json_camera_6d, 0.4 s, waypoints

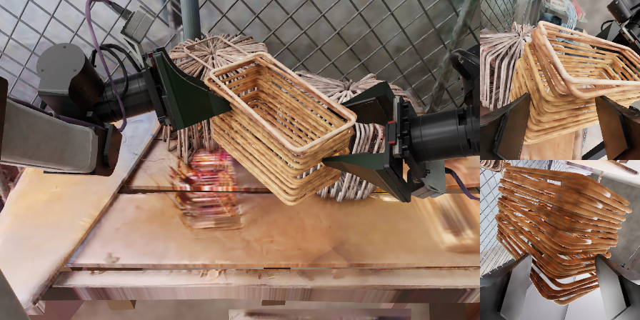R 128 -30 474, -77 14 62, -21 87 -45, 73. L -33 -93 532, 96 -28 8, 18 36 -92, 73. Camera 559, -2 -73 -68
{"right": {"position": [0.128, -0.030, 0.474], "rotation": [0.600, 0.478, 0.641, -0.210, 0.868, -0.451], "gripper": 0.073}, "left": {"position": [-0.033, -0.093, 0.532], "rotation": [-0.233, -0.890, -0.391, 0.178, 0.356, -0.917], "gripper": 0.073}}

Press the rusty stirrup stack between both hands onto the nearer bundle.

{"right": {"position": [0.122, -0.069, 0.418], "rotation": [0.548, 0.452, 0.704, -0.214, 0.889, -0.404], "gripper": 0.067}, "left": {"position": [-0.006, -0.107, 0.476], "rotation": [-0.231, -0.887, -0.400, 0.082, 0.392, -0.916], "gripper": 0.067}}
